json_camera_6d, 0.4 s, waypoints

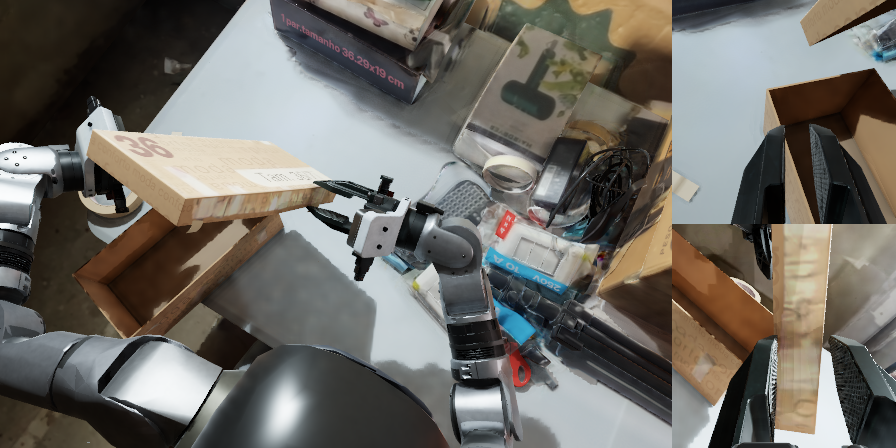R -21 -31 568, -92 -34 20, 28 -92 -29, 27. L -223 -80 628, 80 -14 59, 42 83 -38, 12. Camera 734, 0 -28 -96
{"right": {"position": [-0.021, -0.031, 0.568], "rotation": [-0.283, 0.206, -0.937, 0.279, -0.917, -0.286], "gripper": 0.027}, "left": {"position": [-0.223, -0.080, 0.628], "rotation": [0.436, -0.546, -0.715, 0.419, 0.827, -0.376], "gripper": 0.012}}

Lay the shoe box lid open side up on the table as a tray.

{"right": {"position": [-0.011, -0.057, 0.550], "rotation": [-0.156, -0.109, -0.982, 0.354, -0.934, 0.047], "gripper": 0.000}, "left": {"position": [-0.212, -0.070, 0.615], "rotation": [0.448, -0.320, -0.835, 0.339, 0.925, -0.173], "gripper": 0.023}}
